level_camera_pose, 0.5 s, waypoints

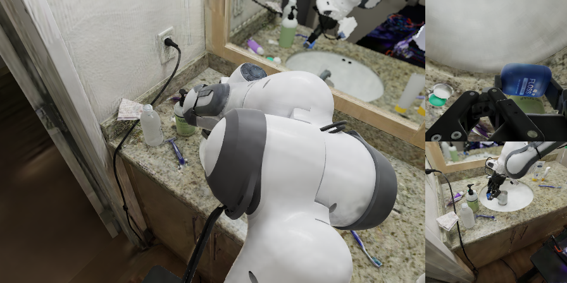R -3 752 679, -28 91 29, -69 2 -72, 54. Camera 813, 0 76 65, 100 1 0
R499688420472591529431502428054

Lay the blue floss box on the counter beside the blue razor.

R485690390482592536414504449013
